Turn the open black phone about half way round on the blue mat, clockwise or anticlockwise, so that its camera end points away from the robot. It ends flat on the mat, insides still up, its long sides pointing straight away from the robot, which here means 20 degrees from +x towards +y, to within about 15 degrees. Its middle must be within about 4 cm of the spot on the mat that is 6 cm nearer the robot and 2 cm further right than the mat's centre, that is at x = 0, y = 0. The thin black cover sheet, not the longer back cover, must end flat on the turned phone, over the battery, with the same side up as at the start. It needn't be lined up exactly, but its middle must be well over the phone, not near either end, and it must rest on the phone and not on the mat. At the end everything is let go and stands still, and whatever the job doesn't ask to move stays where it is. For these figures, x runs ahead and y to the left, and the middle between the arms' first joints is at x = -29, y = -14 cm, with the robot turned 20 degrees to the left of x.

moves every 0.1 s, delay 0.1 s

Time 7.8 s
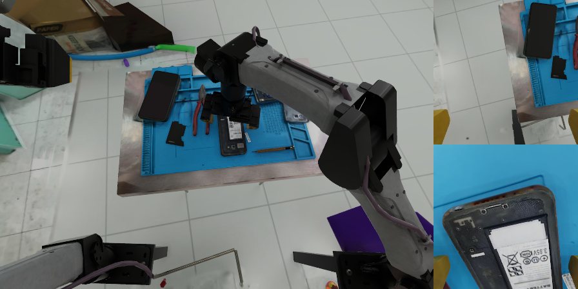C567 R510641327500600499599500483094 L432568310503589545600499495094

R502502498
hold
hold
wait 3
R500500500500500500467
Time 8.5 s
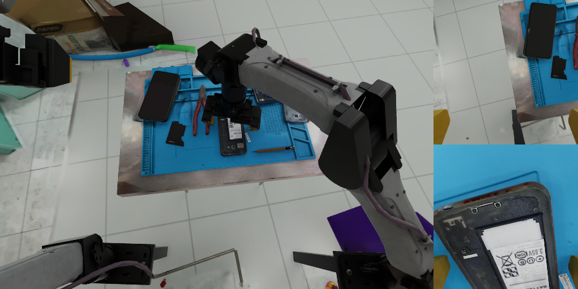C567 R511641327501600498599499483094 L432568310503589545600499495094

R500500500500500500467
R501499501501500499483
R501499501501500499483
R501499502501500499483
R501492502502500500490
R500485503503500501490
R500475503504500502490
R499464503506500503490
R499464503506500504490
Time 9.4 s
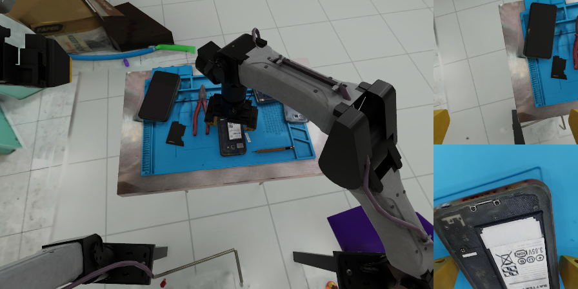C567 R511641326501600496599499483078 L432568310503589545600499495094

R497465505506500505490
R496467506506500505490
R495470506506500505490
R495470506506500505490
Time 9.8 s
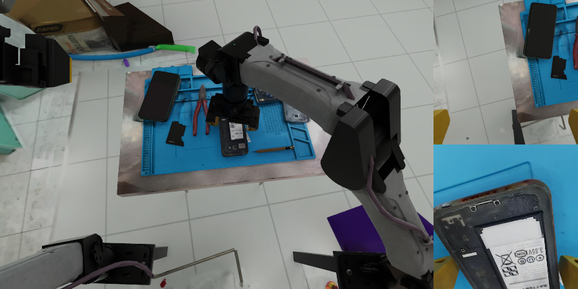C567 R512640325501600496599498483078 L432568310503589545600499495094

R495470506506500505490
R496472506506500504490
R497480504504500503490
R498491503
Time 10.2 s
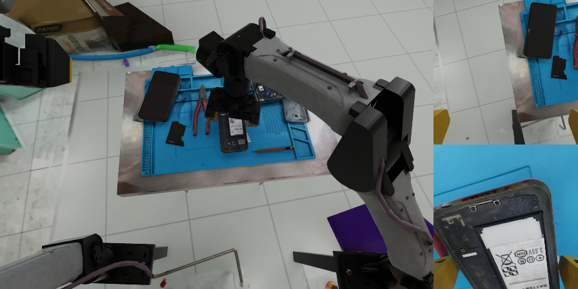C567 R511633327497600501599503483078 L432568310503589545600499495094

R498499501
R498500501
R498501501
R499501501
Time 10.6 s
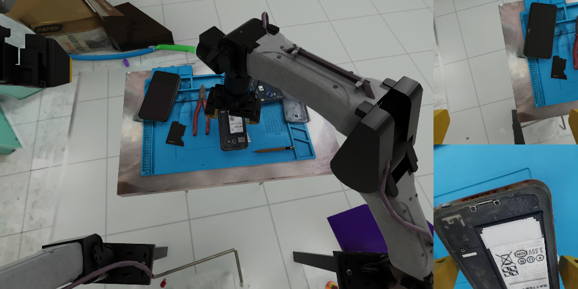C567 R511632327497600502599504483078 L432568310503589545600499495094

R499503500
R500503500
R500504500
R500505499
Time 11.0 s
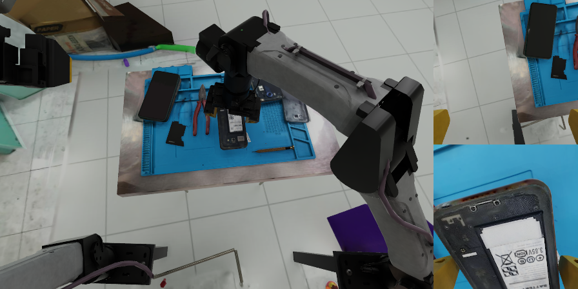C567 R511631327496600502599504483078 L432568310503589545600499495094

R500505499
R500505499
R501505499
R498505490500492499490
R496505480500485499490
R496504470500478498490
R493492468501475500490
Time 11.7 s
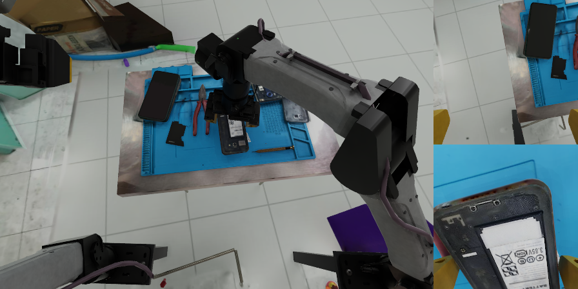C567 R511637322500600498600500493078 L432568310503589545600499495094

R491481472503474503490
R492480475504474504490
R496484483503481503490
R499489490502473501490
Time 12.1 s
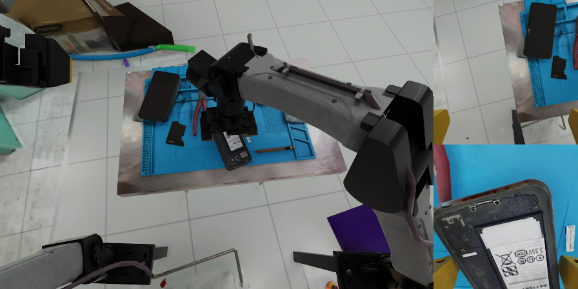C567 R508634313499600500599501517078 L432568310503589545600499495094

R500492496502464501490
R501492498503447500490
R501492498503434500490
R501492498504425500490
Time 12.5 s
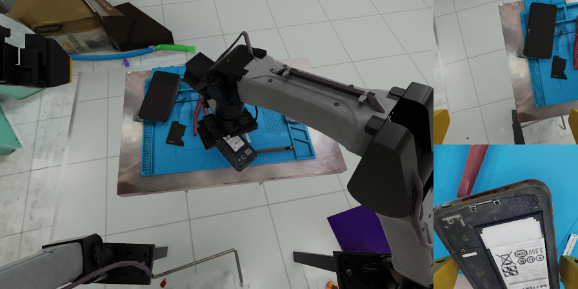C567 R507634313499600500583501556078 L432568310503589545600499495094

R501492498504420499490
R501492498504418499490
R500490499504417500490
R500490498504416500490
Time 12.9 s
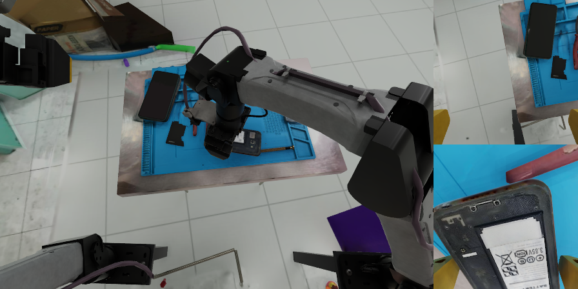C567 R508635313500600500521500598078 L432568310503589545600499495094

R500490498503416500490
R500490498503416500490
R499489498504416500490
R499490498503424500490
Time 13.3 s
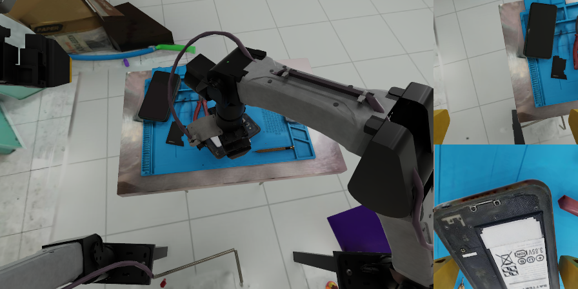C567 R508635313501600501444499583078 L432568310503589545600499495094

R500490498503432500490
R499496498502447500490
R499502497500460500490
R500503497500474500490
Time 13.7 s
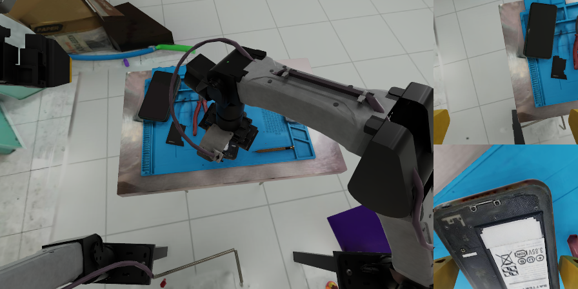C567 R508635313501600502408500540078 L432568310503589545600499495094

R499507497499484500490
R500511497499491500490
R501514496498495499490
R502516495497497498490
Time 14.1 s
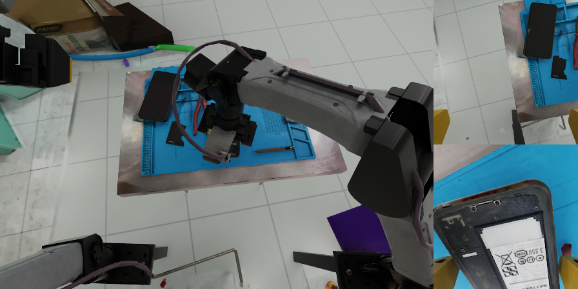C567 R507635314499600503404499529078 L432568310503589545600499495094

R503518494497498498490
R503520494496498497490
R503520494496498497490
R502518495497499498490
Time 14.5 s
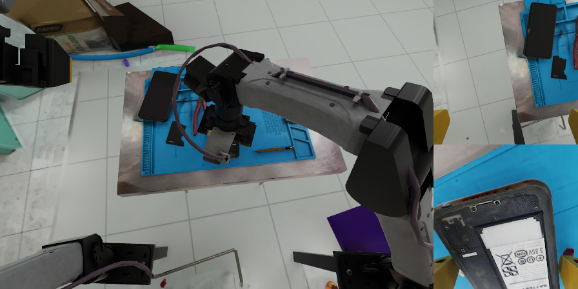C567 R508638314501600502404500529078 L432568310503589545600499495094

R502513495497499499490
R501510495
R502510495
R502510495
R502510495
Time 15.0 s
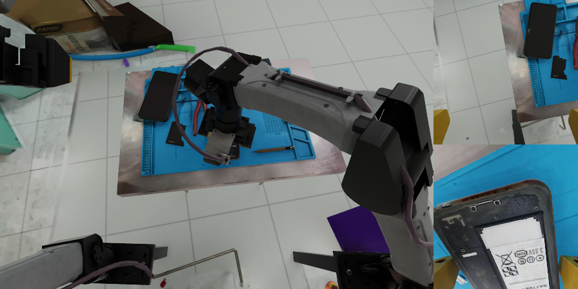C567 R508639314501600501404501529078 L432568310503589545600499495094

R502508495
R501506496
R500504497
R499503498
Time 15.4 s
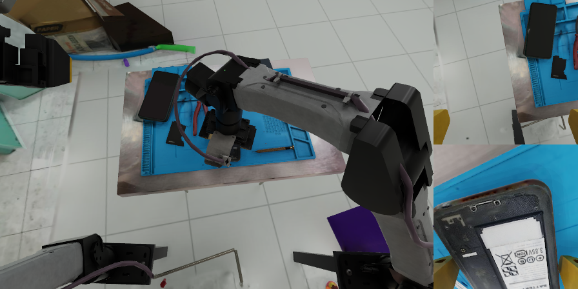C567 R508640313502600500404502528078 L432568310503589545600499495094

R499502499
hold
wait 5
R500501499500500500517 L505506501498501500500
R500501499500500500517 L510512503496501501500
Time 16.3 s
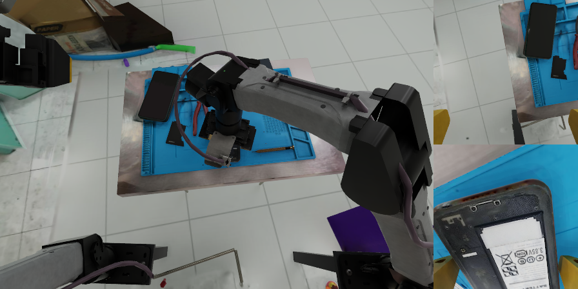C567 R508641313501600499404502528081 L432568310503590545600499495094

R500500499500500500512 L517522505494501501500
R501497500 L521529508494500501500
R501485501502500501500 L523534508493499501494
R501474501503500502500 L523535507493498501494
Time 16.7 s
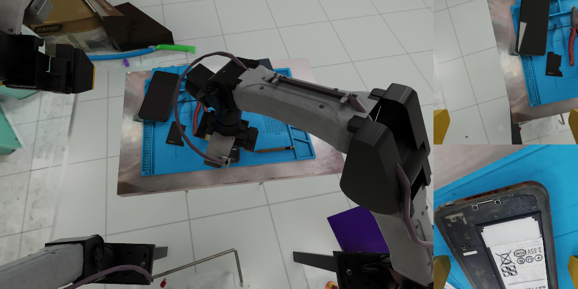C567 R508641312501600499404501528093 L440576312505592539600499491092

R501460501505500504500 L523534507493498501494
R499445503508500507500 L522534507493498501500
R505434503509506508500 L522534507493498502500
R512430502509511507500 L522534507493498502500
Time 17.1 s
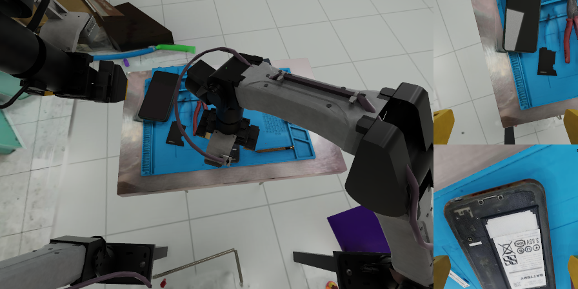C567 R508634313498600502404497528093 L449587315505594533599499489087

R513448501506511505500 L514524504495498502500
R522458502505513503500 L512521503496498501495
R532464500504515502500 L513521504497498501495
R536463501504516502500 L514523505496499501500
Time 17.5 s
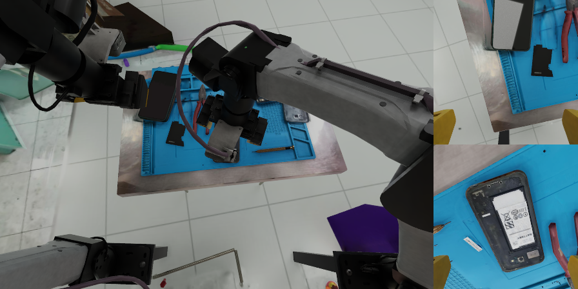C567 R511623310495600504407494535093 L454594316504596529599499489082

R539457504506517504500 L515527504494499502500
R541457504506518504500 L515527504495500502500
R540462502505517503500 L515524504496500502500
R541464502505517503500 L514525503495500502495
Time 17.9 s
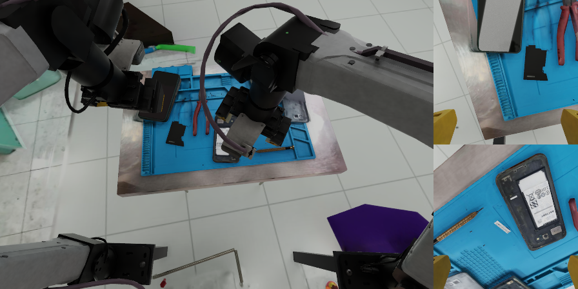C567 R522614311492599507413490548093 L460602318504597524599499488082

R544466500505517502500 L515527504495499501495
R542468500505516502500 L514526504495499501500
R543468500505517503500 L514527503495500502500
R545469499505517503500 L515527503495500501500
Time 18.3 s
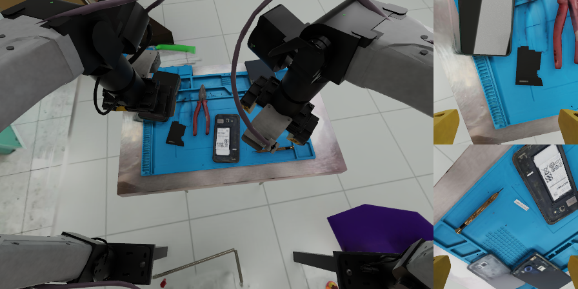C567 R533608310491599510420487559093 L465609319504598519599499487078

R543471499504516502500 L514526502495500501500
R539472498504517503500 L514530502495500501494
R534476498504517503500 L514531502495500501494
R529480497503515503500 L513527500495500501500
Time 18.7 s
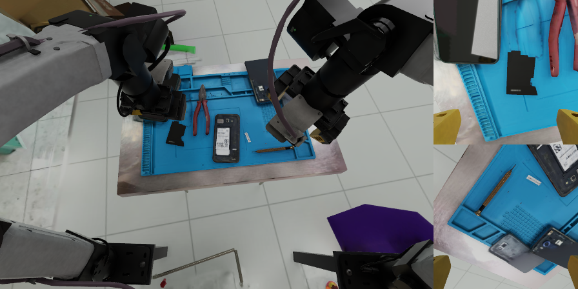C567 R544602310491599514430484569093 L469618321503599516599499486073

R520484497503511502500 L510525499494500501500
R513487497503508501500 L509521499496500501500
R510490496502506501500 L508519500496501500500
R510490497502505501500 L507517499496501500500
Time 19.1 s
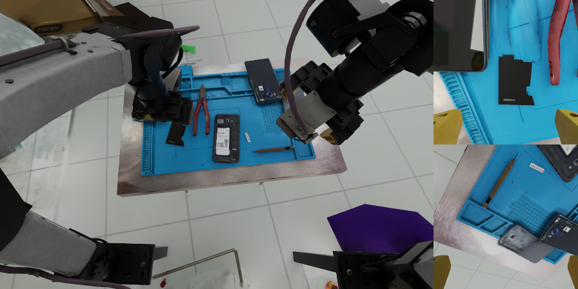C567 R547601310490598514434483574093 L472624322502599512599500486073

R510489497502504501500 L505514499497501500500
R509488497502504501500 L505513499497501500495
R507489498502503501500 L505512498497501500495
R504494500 L505513497496501500500
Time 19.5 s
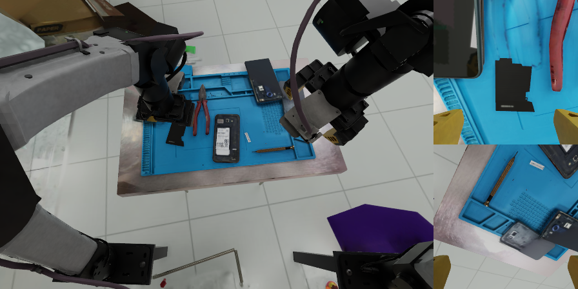C567 R548598309490598516436481575093 L472627322501600510599500486069

R503498501 L505514498496501500500
L505511498496501499500
L504508499
L504504500
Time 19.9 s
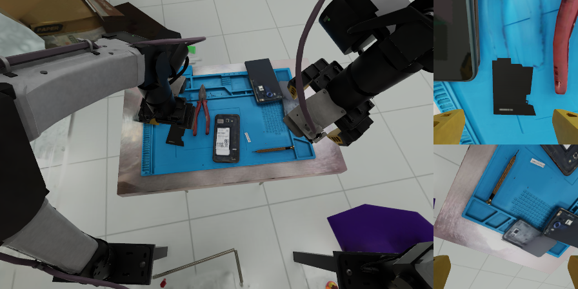C567 R549598309490598516437481576093 L473630321501600506599500485069

L504503500
L503503500
L503503500
L503502501
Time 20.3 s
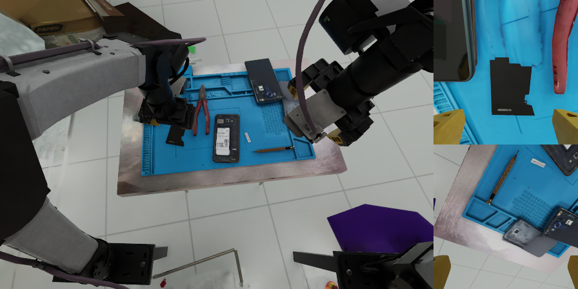C567 R549598309490598516437481576093 L473631321502600505599499485069

L502501501
L502499501
L502498502
L502498502
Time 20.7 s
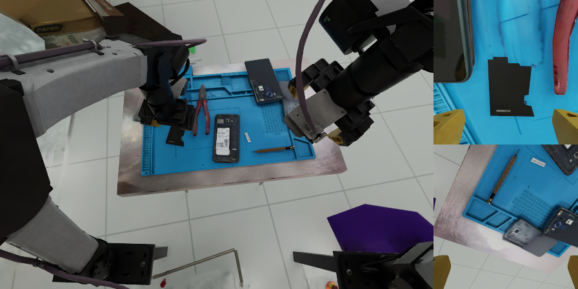C567 R549598309490598516437482576093 L473631321502600504599499485069

L501498502
L501498502
L501498502
L501498502
L500498502
L501506502500501501487
L502513502498501501487
L502513501498501502494
L500514500497501502500
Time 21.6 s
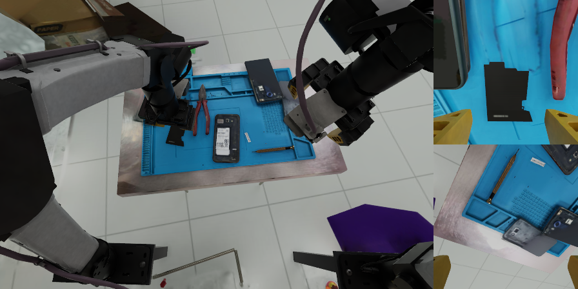C567 R549598309490598516437481576093 L474634321501600503599499485057

L500512501498502501500
L499512501
L499511500498501501500
L498510498
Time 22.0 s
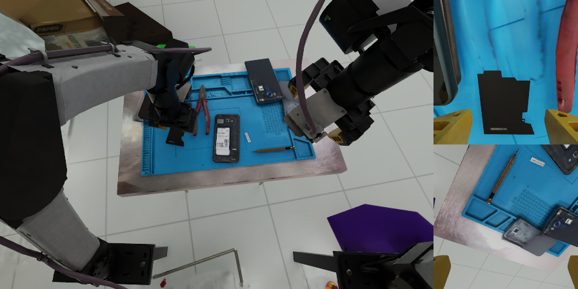C567 R549598309490598516437481576093 L475637322501600502599500483057

L498510498497501502500
L498510498497501502500
L498510498
L498507498
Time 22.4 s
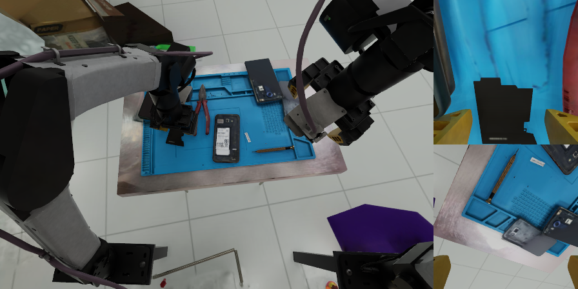C567 R549598309490598516437481576093 L474641322500600499599500483057

L499504499
L499503499
L498503499
L498503499
L498503499
L498503499
L499503498
L499502498
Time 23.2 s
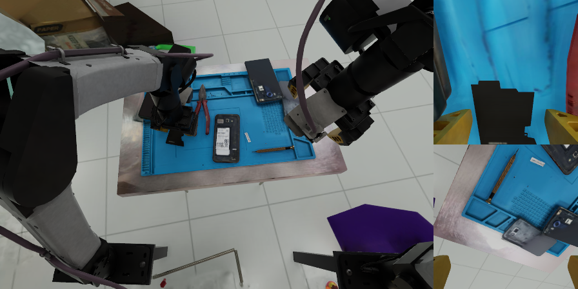C567 R549598309490598516437481576093 L475641322500600499598500483057

L499502498
L499502498
L499502498
L499501498
L499501498
L499501498
L499501498
L499501498
L499501498499500500479
L499501498499500500479
L499501498499499500489
L499501498499499500494
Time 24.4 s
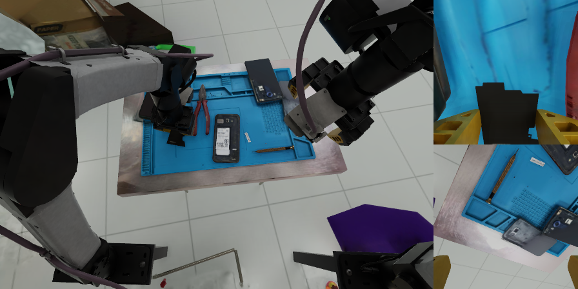C567 R549598309490598516437481576093 L475641322500600499598500482041

L499501498499499500494
L499501498499499500494
L499495498501499500504
L499489499
L499479499504499499500
L500470500506499497500
L501470503507499497500
L502475505507499497500
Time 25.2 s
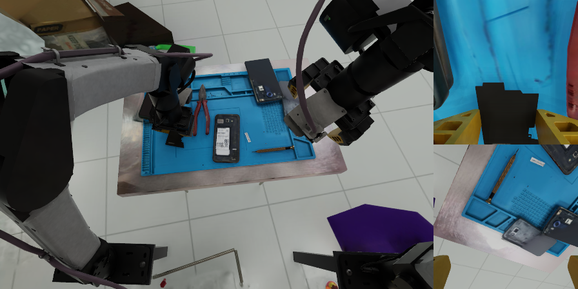C567 R549598309490598516437481576093 L474638321500600500598500482041

L501483504505499498500
L501486503504499499500
L501486503504499499500
L501486504504499498500
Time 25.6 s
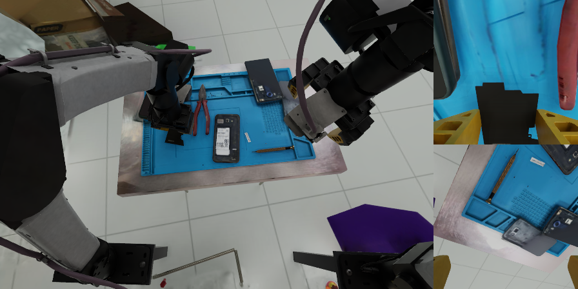C567 R549598309490598516437481576093 L474637321501600501598500482041

L501488503503500498500
L501492502
L501496502
L501498502
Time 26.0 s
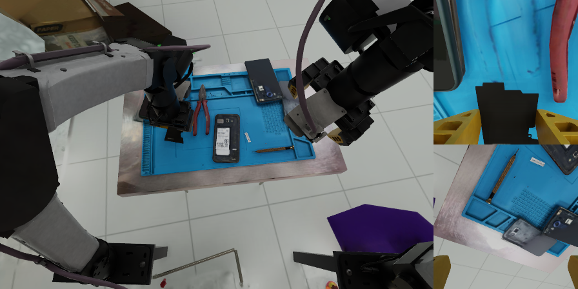C567 R549598309490598516437481576093 L474634321502600504598499482041

L501498502
L501498503
L501498503
L501498503
L501498503
L501498503
L501498503
L501499502
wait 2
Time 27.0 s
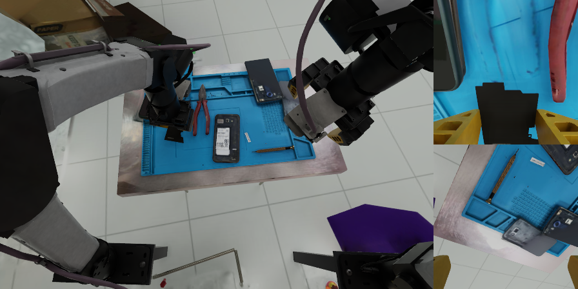C567 R549598309490598516437481576093 L474634322502600504598499482041

hold
L507500499500498500509
L514499498500497500500
L524499496499495500500
L532501494498494501500
L536504493498493501500
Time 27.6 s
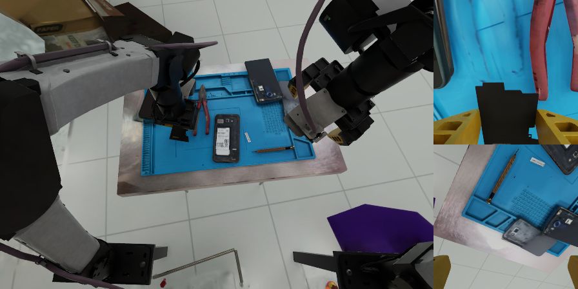C567 R549598309490598516437481576093 L481631321503600505599498484042

L536510492496492501500
L534512491496491502500
L534512491496491502500
L533512491496491502500
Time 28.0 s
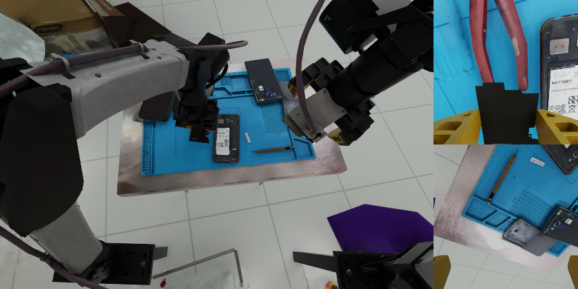C567 R549598309490598516437481576093 L494630319503600504599497488042

L530512493496491502500
L522513494497492502500
L518515495497493502500
L514516495497494502500
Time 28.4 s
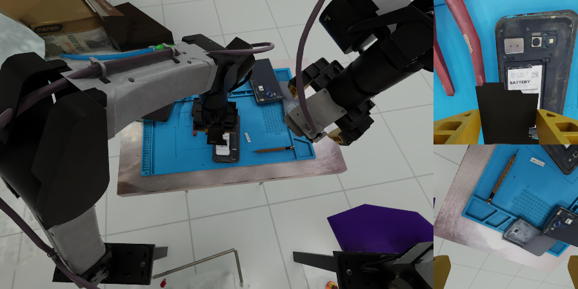C567 R549598309490598516437481576093 L503631318503600504600497494042

L512517495497495502500
L509517494496495503500
L506518495496496503500
L503520497496498503500
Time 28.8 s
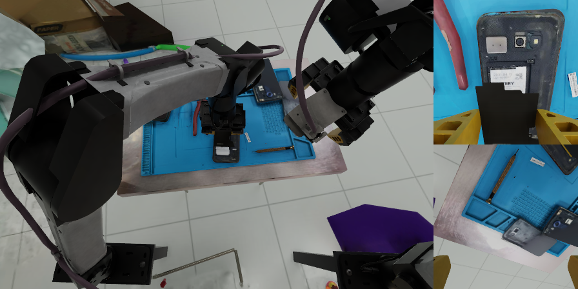C567 R549598309490598516437481576093 L506632317503600503600497498042

L500521497496498503500
L500518496496499503500
L500517497497499503500
L500517497497499503500
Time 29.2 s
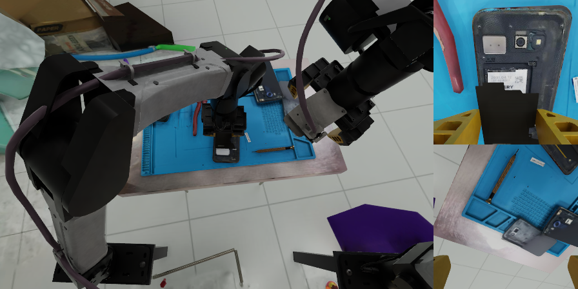C567 R549598309490598516437481576093 L506635317501600501600499498042

L500517497497499503500
L500515497497499502500
L500513497498500502500
L501513497
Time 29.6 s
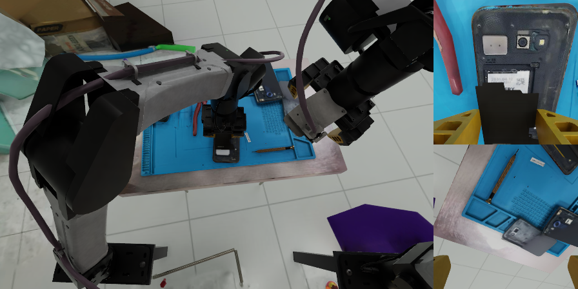C567 R549598309490598516437481576093 L506636316501600500600499499042

L501513498
L501513497
L500511498
L500507498
L499503499
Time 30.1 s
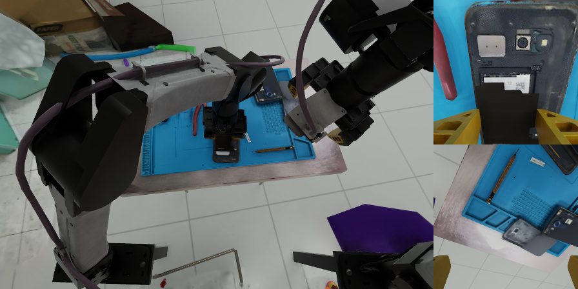C567 R549598309490598516437481576093 L506638316499600499600501499042

L499502499
L499502499
L499502499
L499502499
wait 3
L499501499499500500517
L499501499499500500517
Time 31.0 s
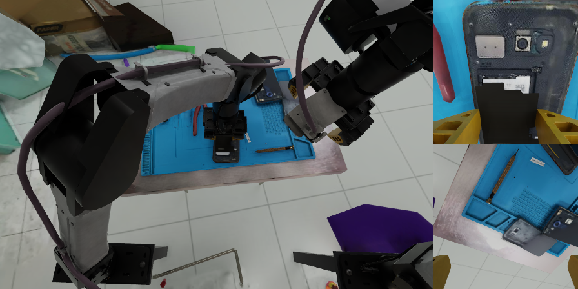C567 R549598309490598516437481576093 L506639316499600499600501499048

L499500499499500500510
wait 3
L499487500502500499500
L499475500504500497500
L501461501507500494500
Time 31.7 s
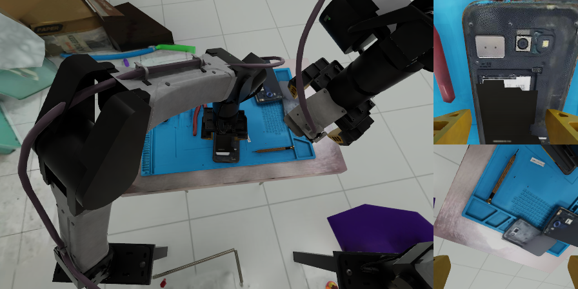C567 R549598309490598516437481576093 L506639316499600499600501499058

L501447502509500492500
L496439501509500493508
L490440500508500494508
L480443502508501495511
